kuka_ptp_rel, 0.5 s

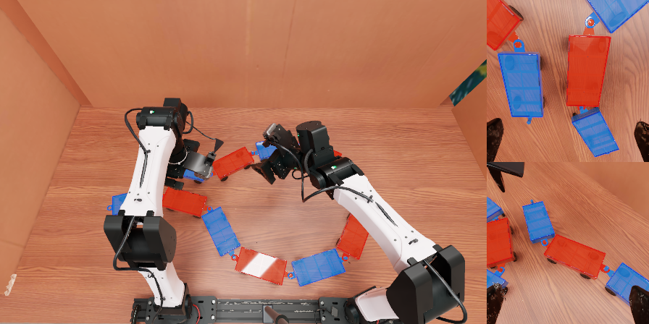R joints 25 93 77 -23 -25 -18, 393 9 247, 46 68 -57, 82 -57 -2, 97. L joints -1 110 111 -92 -1 103, 354 246 210, -1 2 -100, -97 24 1, 97. Camera 17 54 890, 48 2 -88, 1 -100 -2

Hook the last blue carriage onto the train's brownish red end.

R: PTP_REL {A1 -0.08, A2 0.92, A3 -0.40, A4 1.34, A5 -0.21, A6 0.14}
R: GRIP(97.5)
L: PTP_REL {A1 0.01, A2 0.51, A3 -0.29, A4 0.81, A5 -0.01, A6 0.01}
L: GRIP(97.3)
